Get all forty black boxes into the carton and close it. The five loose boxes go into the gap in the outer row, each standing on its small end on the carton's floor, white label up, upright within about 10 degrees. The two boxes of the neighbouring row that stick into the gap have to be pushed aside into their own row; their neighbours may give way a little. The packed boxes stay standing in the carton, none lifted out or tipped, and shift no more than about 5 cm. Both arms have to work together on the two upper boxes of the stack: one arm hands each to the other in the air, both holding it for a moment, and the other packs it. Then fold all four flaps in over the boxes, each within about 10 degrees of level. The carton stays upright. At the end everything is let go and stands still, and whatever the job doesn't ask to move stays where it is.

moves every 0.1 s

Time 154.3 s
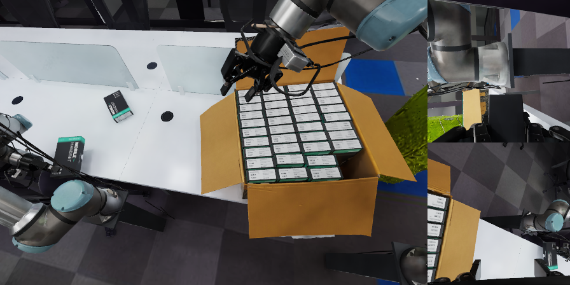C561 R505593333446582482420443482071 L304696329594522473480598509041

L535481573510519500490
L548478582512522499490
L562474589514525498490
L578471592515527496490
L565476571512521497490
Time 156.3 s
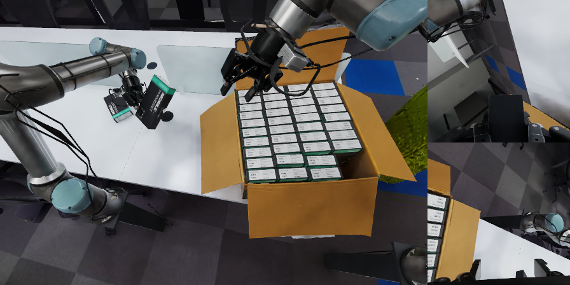C561 R505593333446582482420443482071 L414660376540531414543577548041

L593468453504521489490
L597464440504522487490
L596462430503523486490
L575470442503518489490
L575467432502519488490
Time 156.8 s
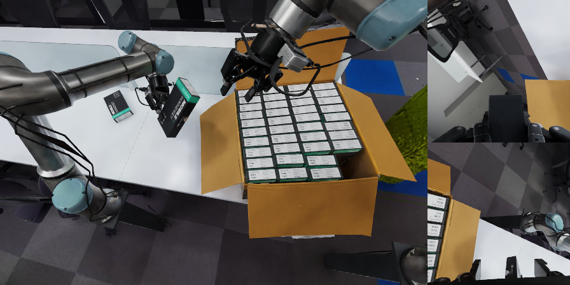C561 R505593333446582482420443482071 L443649359524531408563568539041

L571467427502519488490
L569465420501520488490
L563466419500520488490
L553469424500518490490
L541475436500514491490
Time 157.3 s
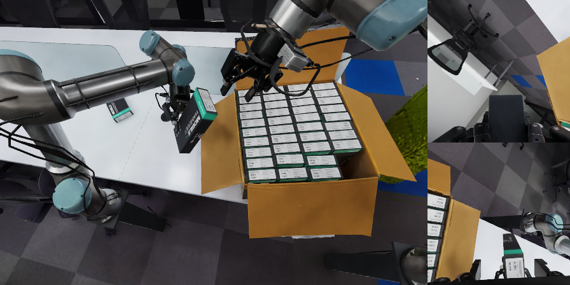C561 R505593333446582482420443482071 L463640337509530405577559526041

L529481452500510494490
L518488469500506496490
L511493482500504498490
L506496490
L503498495
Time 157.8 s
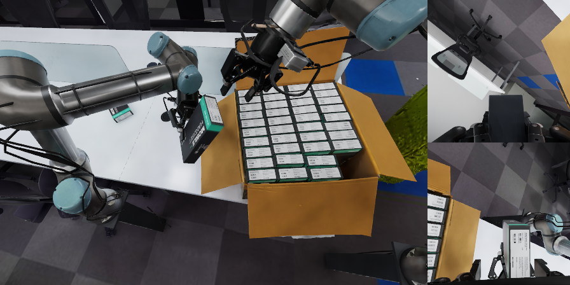C561 R505593333446582482420443482071 L468636328503530405581556520041

L502499497
L501500498
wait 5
R495503499
R490506498
R485509497500501500500
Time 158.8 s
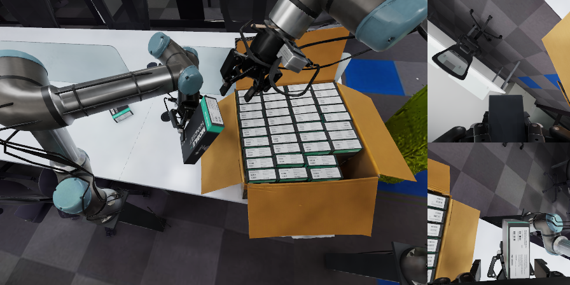C561 R504593333446582482420443482071 L469636327503530405581556520041

R482511495
R481513495
R482512495
R484512496
R485512496500501500500
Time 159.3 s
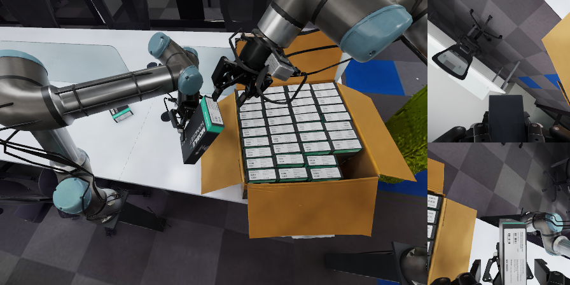C561 R499596331446582482420443483071 L469636327503530405581556520041

R486512497
R487512497
R488512497
R490511497
R491511497
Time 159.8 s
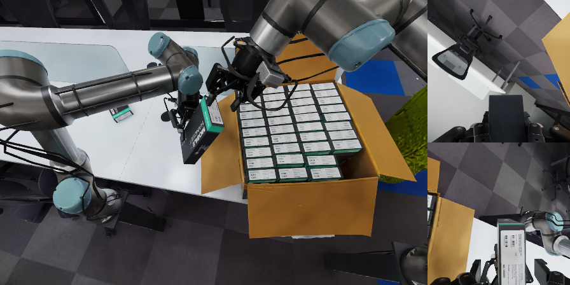C561 R495599330445582483420443483071 L469636327503530405581556520041

R492510498
R492509498
R493508498
R493507498
R494507498
